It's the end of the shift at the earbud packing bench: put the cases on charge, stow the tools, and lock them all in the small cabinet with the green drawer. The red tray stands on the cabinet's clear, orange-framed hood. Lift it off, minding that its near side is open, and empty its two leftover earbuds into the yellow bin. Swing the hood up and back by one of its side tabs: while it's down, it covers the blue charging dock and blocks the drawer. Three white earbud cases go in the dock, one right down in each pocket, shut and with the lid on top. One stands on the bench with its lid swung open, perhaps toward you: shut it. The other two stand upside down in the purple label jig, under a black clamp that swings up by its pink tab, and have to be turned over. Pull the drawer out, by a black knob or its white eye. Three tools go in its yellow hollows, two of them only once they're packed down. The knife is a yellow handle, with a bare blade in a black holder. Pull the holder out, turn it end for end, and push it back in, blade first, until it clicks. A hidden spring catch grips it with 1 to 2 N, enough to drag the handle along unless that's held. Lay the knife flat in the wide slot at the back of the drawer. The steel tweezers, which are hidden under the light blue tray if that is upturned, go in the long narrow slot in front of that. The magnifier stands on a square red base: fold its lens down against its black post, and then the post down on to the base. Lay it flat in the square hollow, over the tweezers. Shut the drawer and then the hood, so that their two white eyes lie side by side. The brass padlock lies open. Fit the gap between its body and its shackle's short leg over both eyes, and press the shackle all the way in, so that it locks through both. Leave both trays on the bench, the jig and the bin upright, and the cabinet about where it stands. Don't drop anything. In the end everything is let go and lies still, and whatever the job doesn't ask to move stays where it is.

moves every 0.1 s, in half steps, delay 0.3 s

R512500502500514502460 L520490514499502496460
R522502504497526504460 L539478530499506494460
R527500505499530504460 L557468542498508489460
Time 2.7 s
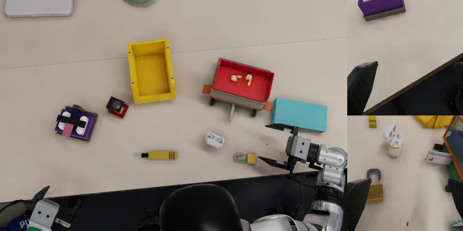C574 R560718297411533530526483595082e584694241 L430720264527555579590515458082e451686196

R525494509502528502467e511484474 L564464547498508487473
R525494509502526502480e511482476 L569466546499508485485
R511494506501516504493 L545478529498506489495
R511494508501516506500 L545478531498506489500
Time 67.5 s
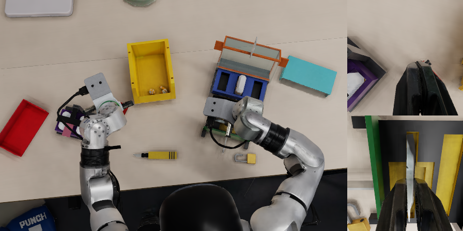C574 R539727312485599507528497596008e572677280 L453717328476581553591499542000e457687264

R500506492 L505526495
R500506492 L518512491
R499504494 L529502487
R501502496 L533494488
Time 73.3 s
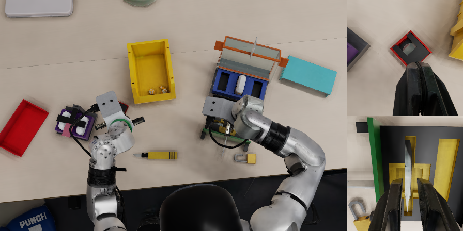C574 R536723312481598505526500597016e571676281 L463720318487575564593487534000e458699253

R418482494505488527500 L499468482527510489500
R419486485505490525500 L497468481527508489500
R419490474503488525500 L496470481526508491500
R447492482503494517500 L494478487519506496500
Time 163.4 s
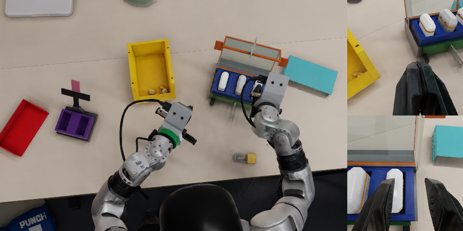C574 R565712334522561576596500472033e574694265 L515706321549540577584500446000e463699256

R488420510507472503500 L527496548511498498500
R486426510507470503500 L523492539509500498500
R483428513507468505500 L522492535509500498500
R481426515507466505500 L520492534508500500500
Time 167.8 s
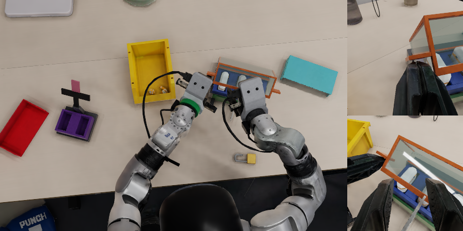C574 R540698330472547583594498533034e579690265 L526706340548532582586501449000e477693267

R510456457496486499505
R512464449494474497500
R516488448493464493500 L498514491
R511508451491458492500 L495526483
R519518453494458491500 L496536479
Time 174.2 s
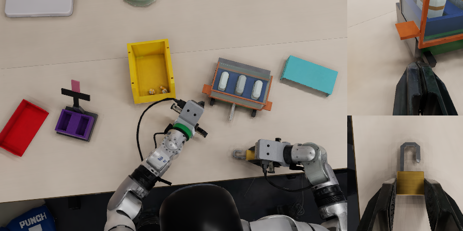C574 R551729293431571515514492599028e589685241 L523725327553536577582502442000e471702256

R478498543515510497490 L510502488495512503500
R481498535513508498490 L508500491497510504500
R485498524508506500490 L505500493498506502500
R488498520508504500490 L507498493498506502500
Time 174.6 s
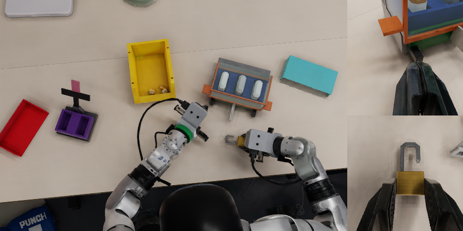C574 R547729301434570526521484596028e588688244 L526726324558539571577502436000e470701256

R488496518508504500490 L505498495498506502500
R488494520510504500490 L505500493498506502500
R488494520509504498490 L505500495498506502500
R486494520511504498490 L505498495498506502500
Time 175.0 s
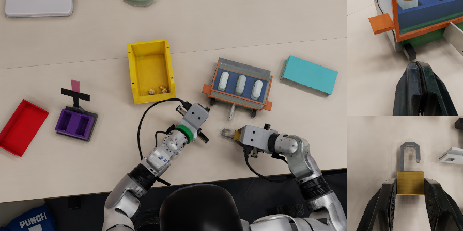C574 R545730304435570531524480595028e586690246 L527727323560541568574501433000e470701257

R486496520508504500490 L505500495497506504500
R489496514508502500490 L503500496
R494494511
R497494506 L500496500
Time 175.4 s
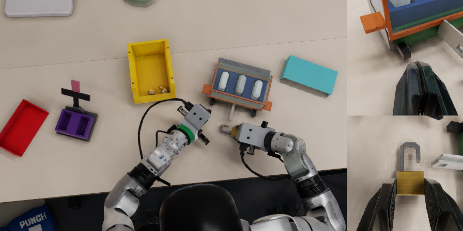C574 R544730307437569536527477593028e586691246 L528727322562543566572501431000e470700257

R495494505 L500496502
R495494505 L500496502
R495494505
R495494503
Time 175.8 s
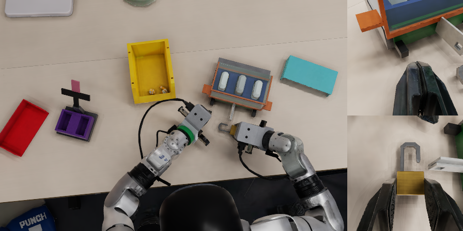C574 R544730308438569537528475593028e585691247 L528727321563544565572501430000e469700257

R498496502
hold
hold
hold
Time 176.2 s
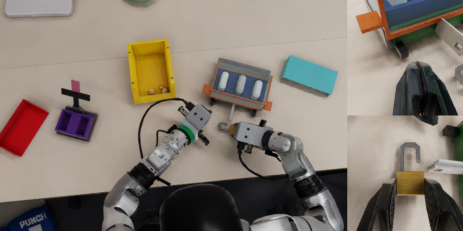C574 R543729308438569537527474593028e585691247 L528727321563544565571501430000e469700258

R500498508
R503498515
R505500517
R506504511
R506504511
R506502511
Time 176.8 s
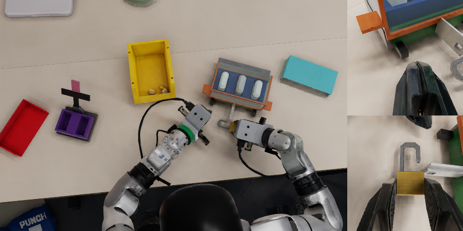C574 R543729310437568538527473592028e585691249 L528727321563544565571501430000e469700258

R506502511
R506502511
R505504507
R504502503
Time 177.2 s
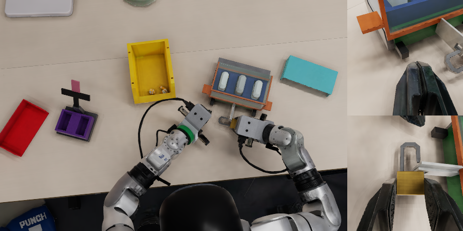C574 R544729313437568538527473592028e584691250 L528727321563544565571501430000e469700258

hold
hold
hold
L513504496
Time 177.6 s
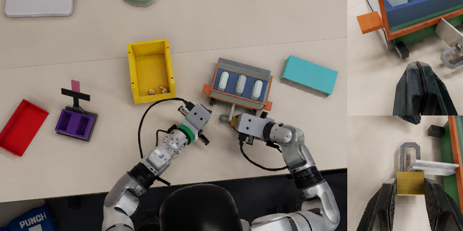C574 R544729314437568538527474592028e584691251 L528727321563544565571501430000e470700258

L526510491
L535514488
L531516490
L522516492
L516512493
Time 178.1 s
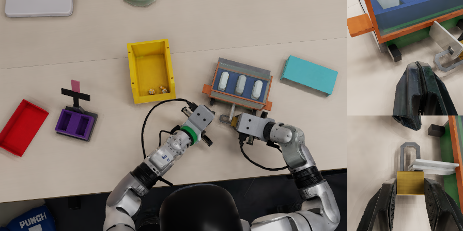C574 R545729314438568538527474593028e584691252 L532727320564543564571499429000e472701258

L516510491
L518508491
L521508488
L521508488
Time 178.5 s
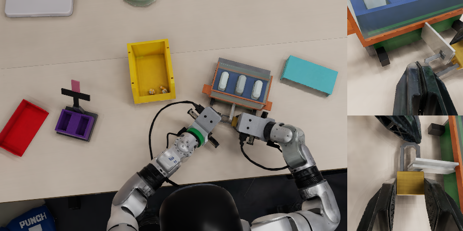C574 R545729314438569538527474593028e584691252 L535728320562543565572501431000e475701258

L520506490
L523508488
L516506491
L510506492
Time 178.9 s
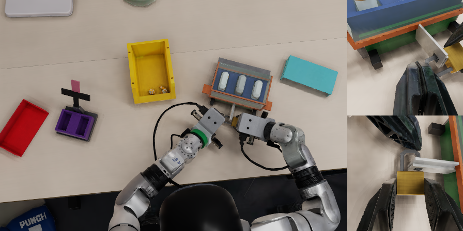C574 R545729314438569538527474593028e584691252 L538728319562543565572501431000e476701258

L510504490
L510504490
L497500495
L486496499
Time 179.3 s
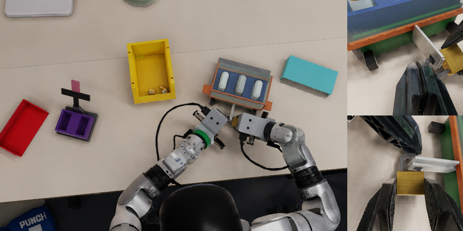C574 R545729314438569538527474593028e584691252 L538729319562543566573501431000e477701258

L480494500
L483494503
L487492504
L487494504
L483496505
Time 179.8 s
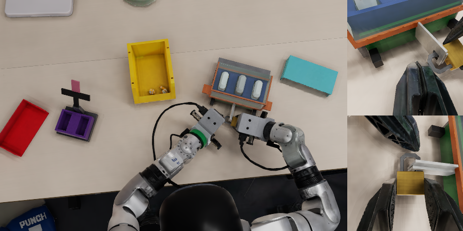C574 R544729314437568538527473593028e584691252 L535728319562544565571502430000e475701258

L480496506
L482494507
L483494505
L489496504
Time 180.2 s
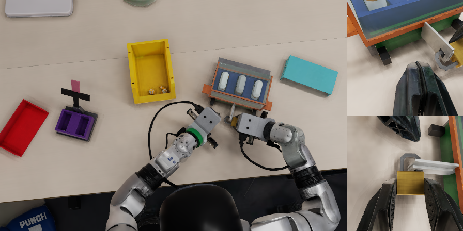C574 R545729314438569538527474593028e584691252 L533727320563544565571502430000e472701258

L495496503
L497498504
L497498504
L497498504
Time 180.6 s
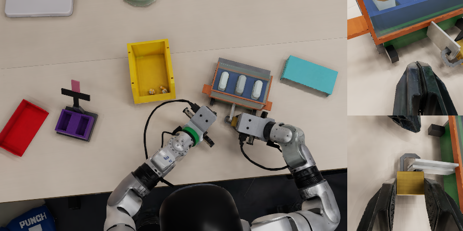C574 R545729314438569538527474593028e584691252 L531727320563544565571502430000e471701258

hold
hold
hold
hold
R500502500500498500517 L498502500500500498520
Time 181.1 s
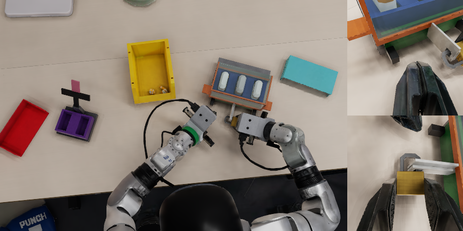C574 R545729314438569538527474593028e584691252 L531727320563543565571501430000e471700258

R500502500500498500517 L498502500500500498520
R500500500500498500514 L500500500500500498514
hold
hold
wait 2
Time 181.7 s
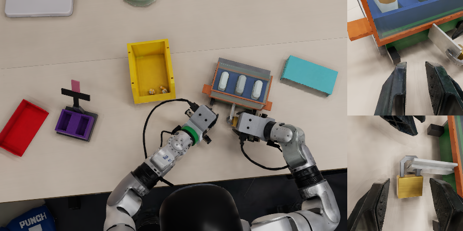C574 R545729314437568538527473593043e584691252 L531726321563543565571501430019e471700258

R514486490 L494486491
R528470483 L485472483
R537438479 L481454472
R539414479 L473446470
R532414482 L477446469
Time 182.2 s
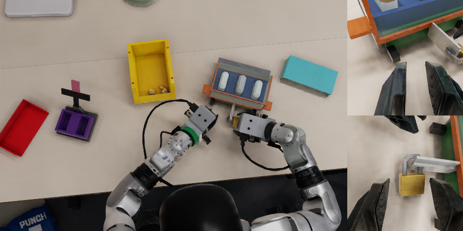C574 R547728312438570536526475593043e586689250 L529725319563543565571501430019e469700257

R525416488 L483452474
R513448494 L491474484
R508474500 L495488493
R504492503 L496498497
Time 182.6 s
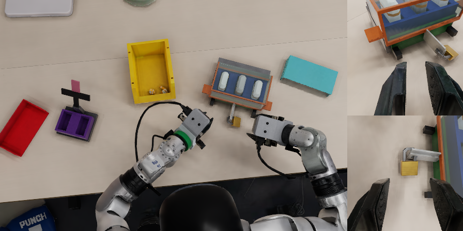C574 R553715308437569536526474593043e590683246 L526716314564543564571501429019e464700256

R504496501
R504498501
R504498501
R504500501
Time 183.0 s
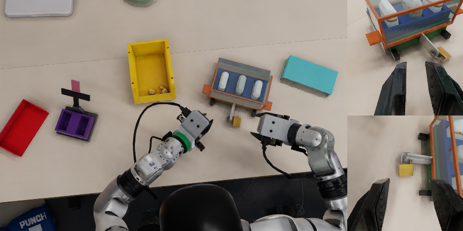C574 R554712308437568537526474593043e591681246 L526715313564542564570500429019e463700255

hold
hold
hold
hold
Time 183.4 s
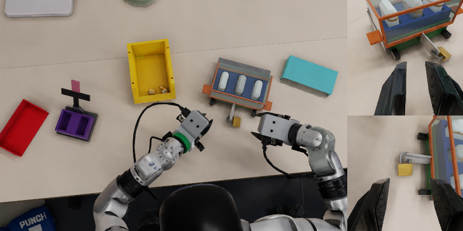C574 R554712308437568537526474593043e591681245 L525715313564543564571500429019e463700255

hold
hold
hold
hold
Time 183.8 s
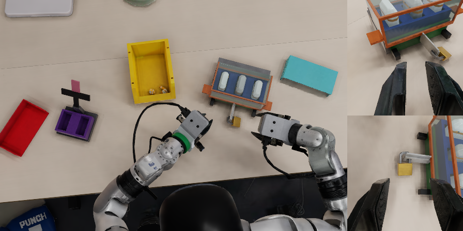C574 R554712308437568537526474593043e591681245 L525715313564543564571500429019e463700255

hold
hold
hold
hold
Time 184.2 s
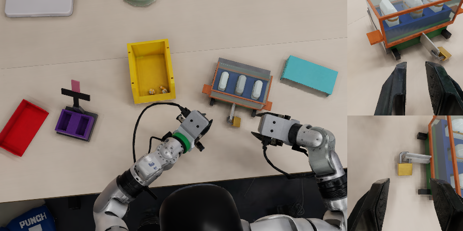C574 R554712308437568537526474593043e591681245 L525715313564543564571500429019e463700255

hold
hold
hold
hold
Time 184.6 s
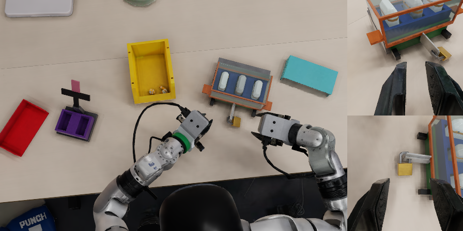C574 R554712308437568537526474593043e591681245 L525715313564543564571500429019e463700255

done
